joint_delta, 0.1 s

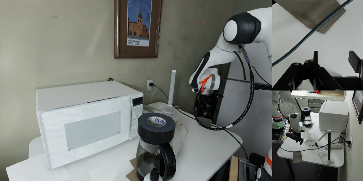R joints -22 24 -31 -124 21 146 -118, 339 -460 110, 0 -4 -100, -76 65 -2, 60. Camera 191 545 551, 58 -76 -30, -79 -61 4

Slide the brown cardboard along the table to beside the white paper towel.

R419568537587531471402499
